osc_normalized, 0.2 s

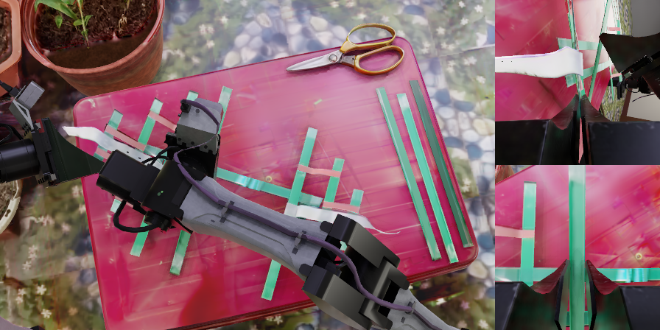R 333 71 82, 76 -27 -59, -31 -95 4, 16. L 313 243 100, 36 -86 -37, -16 -44 88, 2. Camera 31 8 1036, 28 0 -96, -1 -100 0

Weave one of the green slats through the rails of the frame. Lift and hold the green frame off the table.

[-0.002, -0.004, 0.116, -0.005, -0.007, 0.006, 1.00, -0.002, 0.001, 0.009, -0.007, 0.003, 0.006, 1.00]
